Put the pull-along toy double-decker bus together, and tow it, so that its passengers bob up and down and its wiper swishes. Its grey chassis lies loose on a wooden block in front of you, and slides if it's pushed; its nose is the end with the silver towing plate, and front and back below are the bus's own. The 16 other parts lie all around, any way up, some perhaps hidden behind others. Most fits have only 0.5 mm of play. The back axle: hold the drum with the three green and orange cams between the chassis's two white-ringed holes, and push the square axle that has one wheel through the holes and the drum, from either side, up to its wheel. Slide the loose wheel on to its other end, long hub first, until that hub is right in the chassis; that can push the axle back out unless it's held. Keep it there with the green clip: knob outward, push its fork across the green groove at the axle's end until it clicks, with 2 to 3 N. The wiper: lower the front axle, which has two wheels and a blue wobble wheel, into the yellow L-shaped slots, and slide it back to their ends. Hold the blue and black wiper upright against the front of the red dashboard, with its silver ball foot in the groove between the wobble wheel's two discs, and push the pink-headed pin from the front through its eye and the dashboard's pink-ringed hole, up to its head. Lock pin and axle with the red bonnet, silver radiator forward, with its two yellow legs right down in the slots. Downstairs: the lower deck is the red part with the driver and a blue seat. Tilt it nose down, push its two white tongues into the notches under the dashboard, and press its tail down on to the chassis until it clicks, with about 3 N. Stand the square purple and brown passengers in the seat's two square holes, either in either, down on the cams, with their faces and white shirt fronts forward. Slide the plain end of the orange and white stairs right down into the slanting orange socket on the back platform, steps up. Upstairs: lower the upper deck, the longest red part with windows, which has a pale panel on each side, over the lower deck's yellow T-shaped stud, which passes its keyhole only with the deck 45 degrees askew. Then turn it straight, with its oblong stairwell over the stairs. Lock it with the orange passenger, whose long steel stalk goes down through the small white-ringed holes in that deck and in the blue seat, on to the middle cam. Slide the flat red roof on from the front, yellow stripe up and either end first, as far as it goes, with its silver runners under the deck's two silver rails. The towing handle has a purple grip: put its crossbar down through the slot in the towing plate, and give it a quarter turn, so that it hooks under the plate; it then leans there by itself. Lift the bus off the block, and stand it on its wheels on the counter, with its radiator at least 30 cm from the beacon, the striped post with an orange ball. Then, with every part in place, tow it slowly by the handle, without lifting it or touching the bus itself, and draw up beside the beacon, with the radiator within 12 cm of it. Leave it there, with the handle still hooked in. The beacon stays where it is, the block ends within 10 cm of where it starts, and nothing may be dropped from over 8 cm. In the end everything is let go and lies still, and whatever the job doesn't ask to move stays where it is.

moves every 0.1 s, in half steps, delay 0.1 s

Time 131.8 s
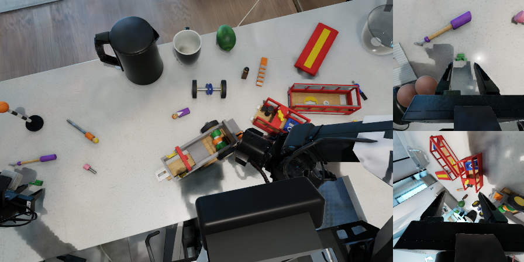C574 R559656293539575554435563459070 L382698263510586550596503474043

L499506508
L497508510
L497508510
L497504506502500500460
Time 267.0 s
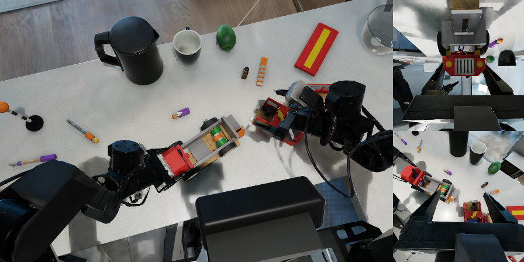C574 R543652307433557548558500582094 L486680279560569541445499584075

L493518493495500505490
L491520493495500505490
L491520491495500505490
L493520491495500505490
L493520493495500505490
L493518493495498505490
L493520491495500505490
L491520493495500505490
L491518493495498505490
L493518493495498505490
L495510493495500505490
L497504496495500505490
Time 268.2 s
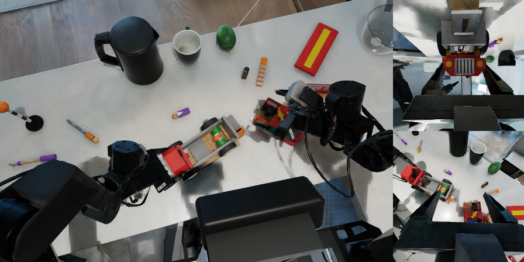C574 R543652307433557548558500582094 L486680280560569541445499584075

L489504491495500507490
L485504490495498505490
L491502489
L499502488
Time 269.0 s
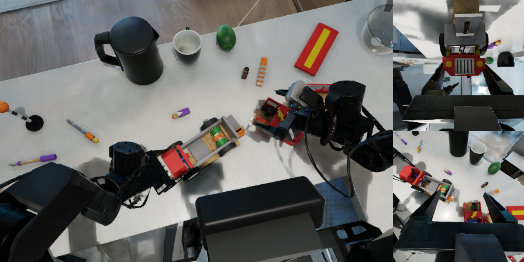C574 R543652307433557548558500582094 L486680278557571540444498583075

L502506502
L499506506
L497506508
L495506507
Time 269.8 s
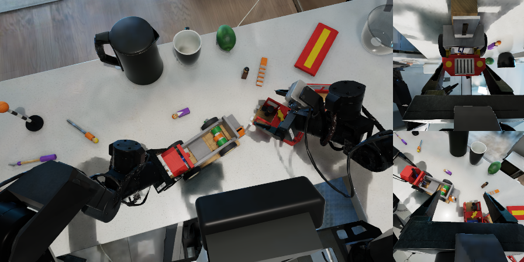C574 R543652307433557548558500582094 L485680279558571539445499583075

L493502493
L497502490500502500490
L499506490
L499510490496500502490
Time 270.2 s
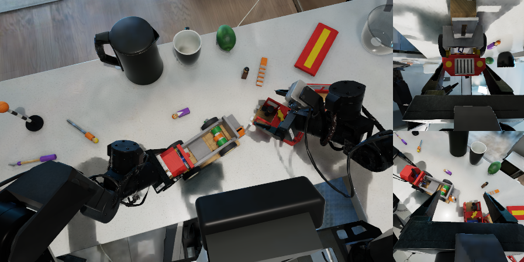C574 R543652307433557548558500582094 L485680279558571540445498583075

L501514494
L504514500498500502490
L504514500
L500510498
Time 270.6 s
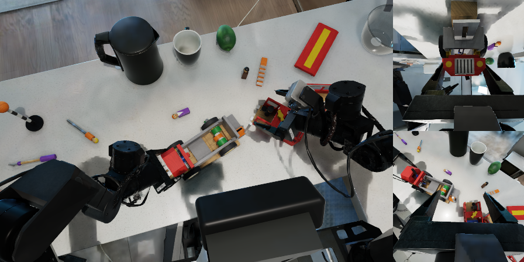C574 R543652307433557548558500582094 L485681279558571540445499583075

L500504498
hold
hold
L496510498
L494514497
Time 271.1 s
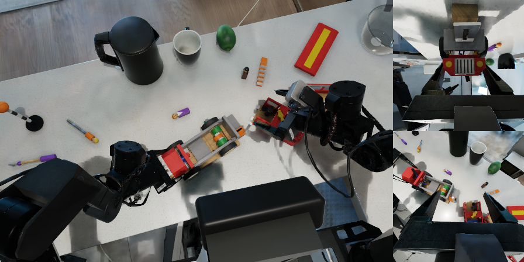C574 R543652307433557548558500582094 L486682279558571539445499583075

L494514497
L496512500
L496514500
L496516500
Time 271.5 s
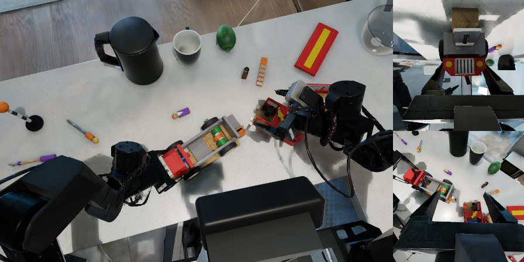C574 R543652307433557548558500582094 L486684279558571539445499584075

L496516500500500502490
L496510498
L496506498
L496506498
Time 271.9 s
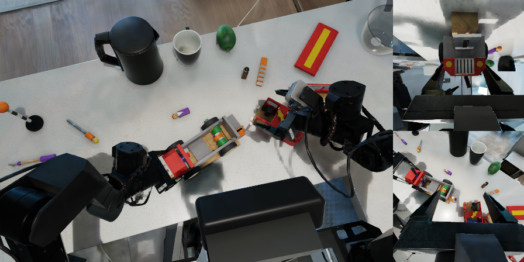C574 R543652307433557548558500582094 L486685279558571539445499584075

L496506498
L496506498
L496506498
L498506498
L498506498
L498506498
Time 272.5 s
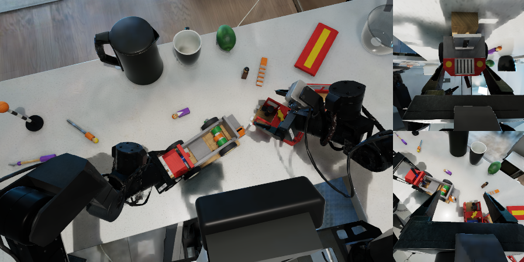C574 R543652307433557548558500582094 L486685279558571539445499584075

L498506498
L498506498
L498506498
L498506498
R518524504495498491500 L500506500498500502514
R533550510488496482500 L502506500498500502510
R535556512486498482500 L504504498498500502508
R537556512486498482500 L506494503
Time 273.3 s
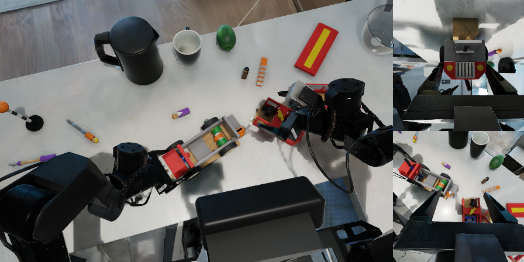C574 R547657307436563544556499583094 L485687278557573538445499584085

R541558511486496482500 L503492504
R535550510488498484500 L505490507
R535552508488500482500 L489476495
R539558509486498480500 L473460487
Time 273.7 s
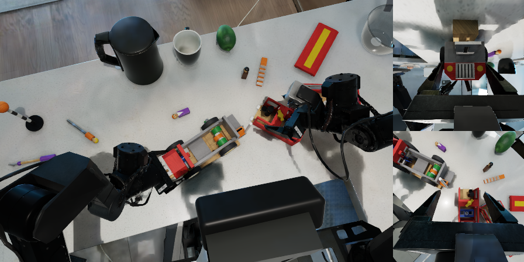C574 R554668309444574537553499584094 L485687278557573538445499584085

R537552509486498482500 L472460485
R539554511486498482500 L473454487
R537552510488498482500 L480450485
R537552509488500484500 L481448490
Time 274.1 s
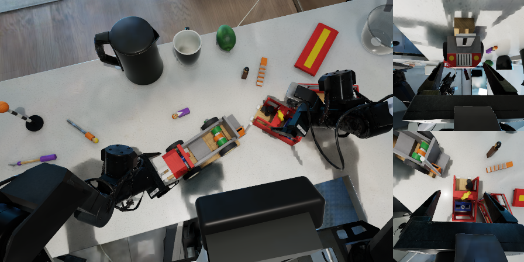C574 R561676311452583530552499586094 L481680275557573538445499584085

R520530502491500491500 L490454497
R508510503 L496460500
L502462504
L503464506
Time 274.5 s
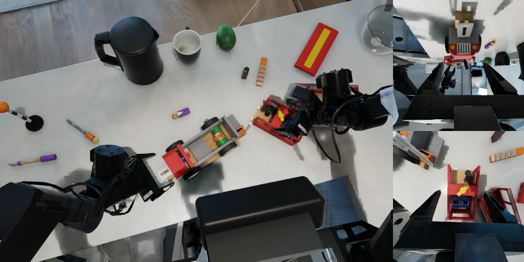C574 R564682312457586525552501586094 L478673274557573538445499584085

L504472502
L504474502
L504478502
L504476502
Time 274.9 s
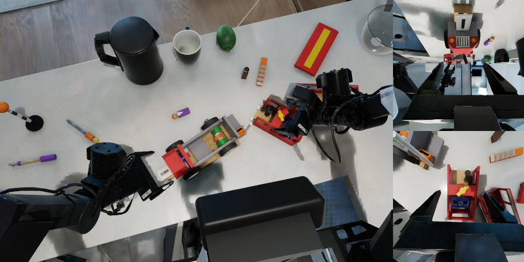C574 R564682312457587525552501586094 L479669274557573538445499584085

L504476502
L504480502
L504486502
L502492500
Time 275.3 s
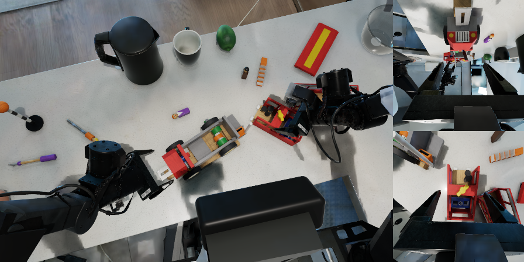C574 R564682312457587525552500586094 L479666274557573538445499584085

L502494500
L502494500
L502494500
L502494500
hold
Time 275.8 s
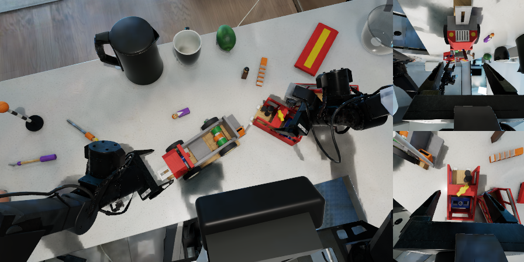C574 R564682312457587525552500586094 L479666275557573539445499583085

hold
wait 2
R489518507
R479534510502500502500
R477536507
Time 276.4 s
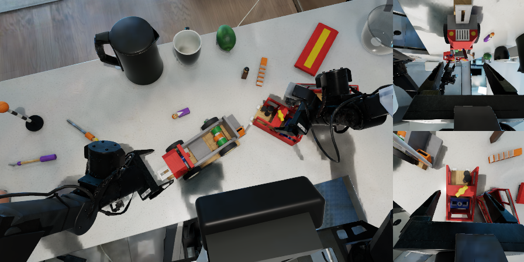C574 R564683313457586527552499586094 L479665275557573539445499583085

R482534502
R485526504
R485524504
R487520505
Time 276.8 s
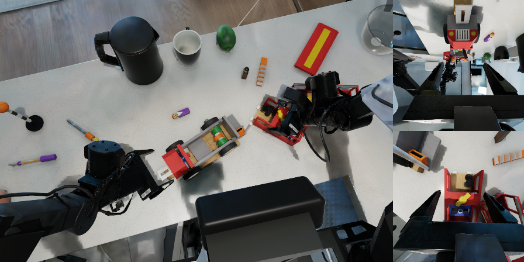C574 R561689314457586526552500586094 L479665275557573539445499583085

R489516505
R492512503
R492510503
R492512503
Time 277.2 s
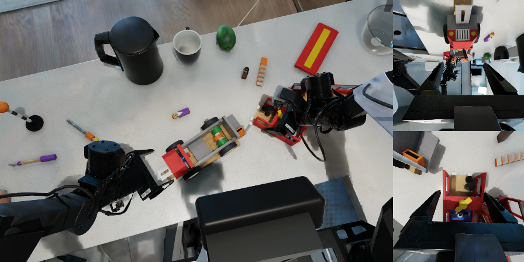C574 R560691315456586526551500586094 L479665275557573539445499583085

R490514503
R492510501500500500460
R494506499500500500460
R496502500500500500460
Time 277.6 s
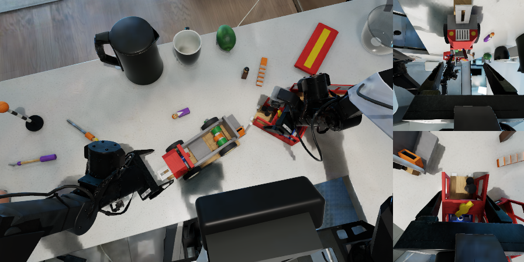C574 R559693315457586526551500586078 L479665275557573539445499583085

R496500500500500502460
R496500500500500502460
R498502500500500500460
hold
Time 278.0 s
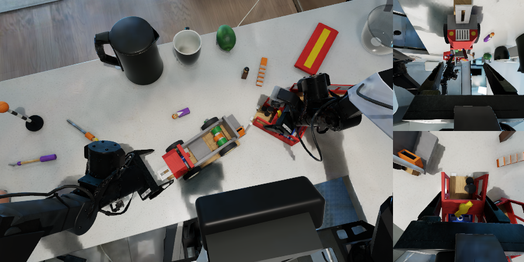C574 R559693315457586526552500586076 L479665275557573539445499583085

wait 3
R498458498
R501416494500496500490
R508382485502494500490
R516364488508494501490
R515368472504492500490
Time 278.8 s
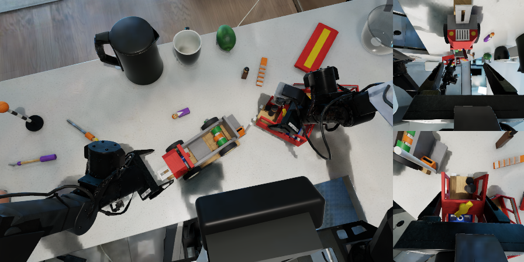C574 R559680312457587523549502587076 L479665275557573539445499583085

R508372465504488500490
R486382462504478498490
R469392458504468497490
R450422460504464497490
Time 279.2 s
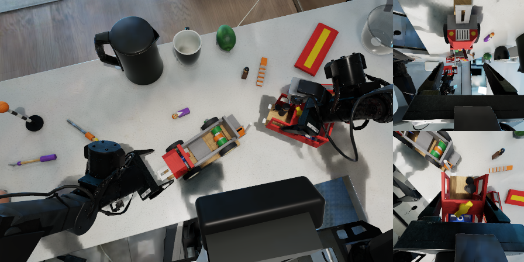C574 R559659304456588517538501592076 L479665275557573539445499583085

R444444465502464496490
R460468477500474496490
R456476479500474496490
R447480475501468494490
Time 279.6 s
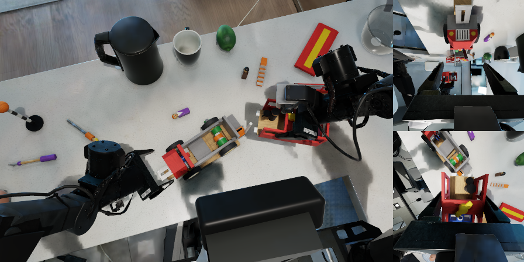C574 R550649298456589509517499598076 L479665275557573539445499583085

R456484479500474498490
R456482481500474498490
R451482474501468494490
R456482481502476498490
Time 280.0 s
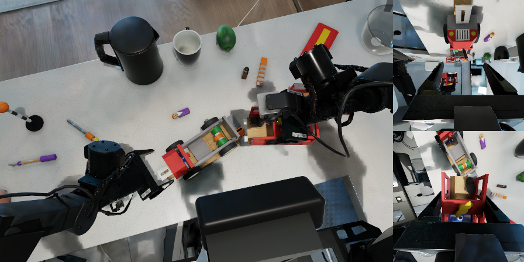C574 R541647294458591500498499600076 L479665275557573539445499583085

R456482481500476498490
R451482474499468494490
R458484481500474498490
R454492484500474498490
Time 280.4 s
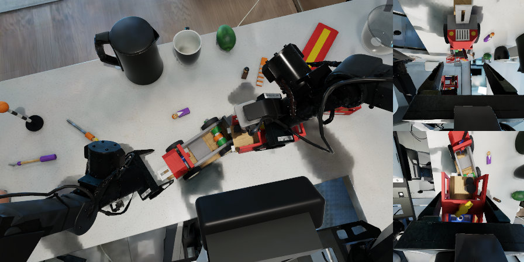C574 R531644290460591492479499598076 L479665275557573539445499583085

R446496479501468494490
R453494486502476498490
R457516491500480498490
R456530495500476496490
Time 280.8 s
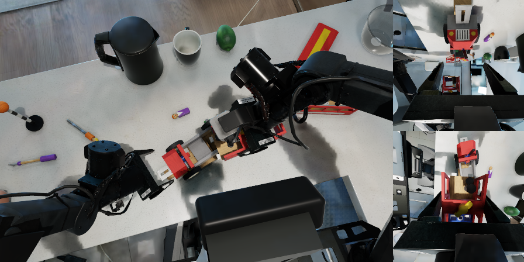C574 R522644287464592486462499592076 L479665275557573539445499583085

R448528498500476498490
R459548503498484496490
R468558514500490498490
R474558519500492500490
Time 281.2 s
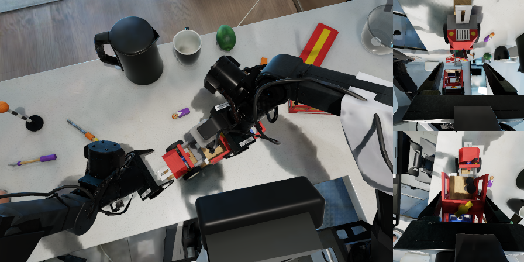C574 R512653287469593481449501586076 L479665275557573539445499583085

R482540516
R488532515500498500490
R490528515
R490528515502498500490
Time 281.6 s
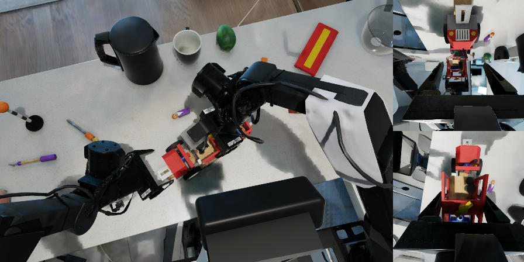C574 R508662289470593480446501584076 L479665275557573539445499583085

R494522513
R497516512
R499512512
R499508512502500502490
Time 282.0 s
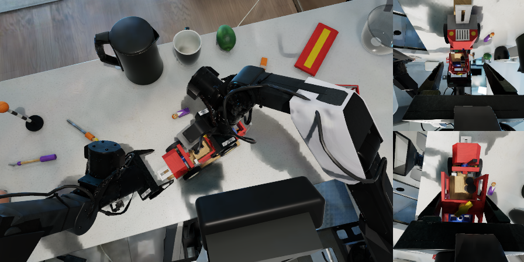C574 R506667290470593479445501583076 L479665275557573539445499583085

R499508512
R501508510500498500490
R501508510
R501504508
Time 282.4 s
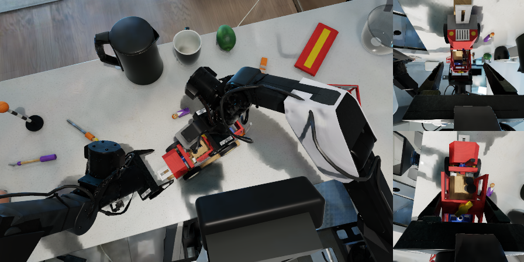C574 R505670291470593480444500583076 L479665275557573539445499583085

R505498507
R505496505
R505492507
R505492505
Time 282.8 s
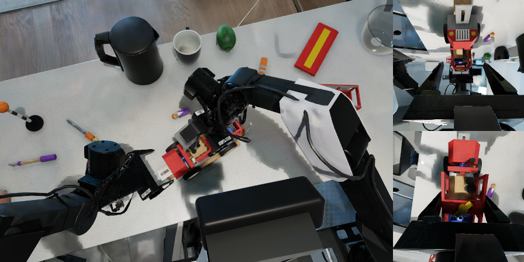C574 R504671291470593479444500583076 L479665275557573539445499583085

R505492505
R505492505
R504494502
R502494502
hold
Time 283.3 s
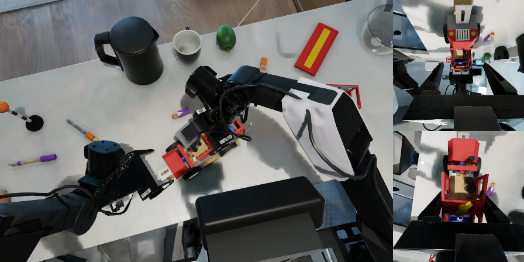C574 R505670292470593480444500583076 L479665275557573539445499583085

hold
hold
R498508498
R497514496
R497518494
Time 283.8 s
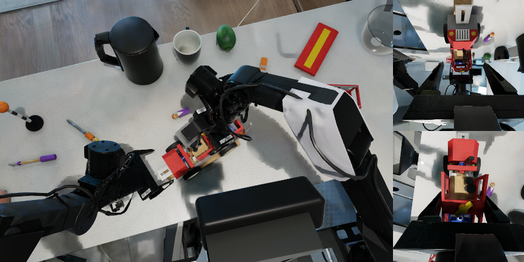C574 R505670292470593480444500583076 L479665275557573539445499583085

R497518492
R497518494
R497518494
R497518496
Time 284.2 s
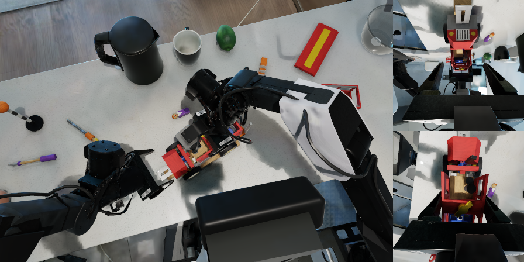C574 R505673291470593480444500583076 L479665275557573539445499583085

R497514494
R497510496
R498506498
R498506496
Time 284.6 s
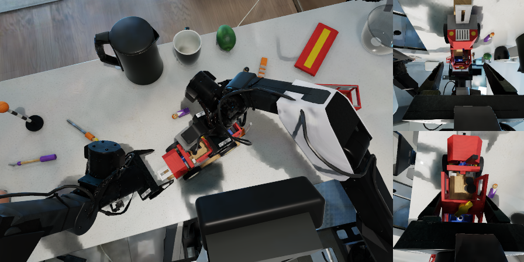C574 R504674291470593480444500583076 L479665275557573539445499583085

R498506496
R498506498
R498502498
hold
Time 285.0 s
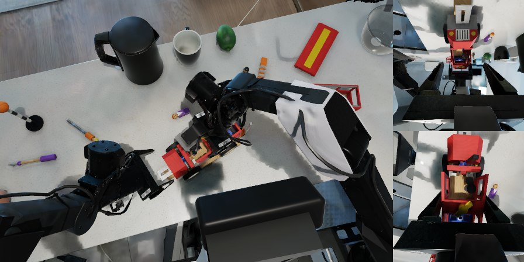C574 R504675291470593480444500583076 L479665275557573539445499583085

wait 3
R496500502
R494502501
R494502499
hold
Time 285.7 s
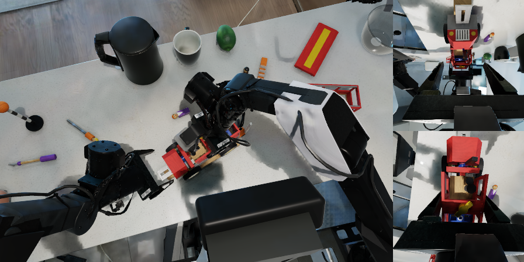C574 R503675291470593480444500583076 L479665275557573539445499583085

hold
R498500498
R496500498
R495502495
R495502495
